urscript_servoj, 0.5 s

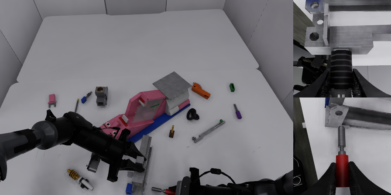R joints 48 101 -14 -9 -37 -19, 165 -55 40, 33 62 -72, 94 -27 20, 15. L joints -22 101 -52 -64 60 -54, 226 37 130, -23 -76 -61, 96 -27 -3, 24. Camera 7 37 688, 63 -5 -77, -8 -100 0
servoj([0.8433, 1.7692, -0.2420, -0.1487, -0.6541, -0.3344]) # right
rq_move(218) # right
servoj([-0.3915, 1.7679, -0.9158, -1.1151, 1.0501, -0.9414]) # left
rq_move(195) # left

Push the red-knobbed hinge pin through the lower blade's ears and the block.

servoj([0.8465, 1.7740, -0.2464, -0.1595, -0.6762, -0.3273]) # right
rq_move(255) # right
servoj([-0.3901, 1.7741, -0.9141, -1.1159, 1.0610, -0.9402]) # left
rq_move(255) # left
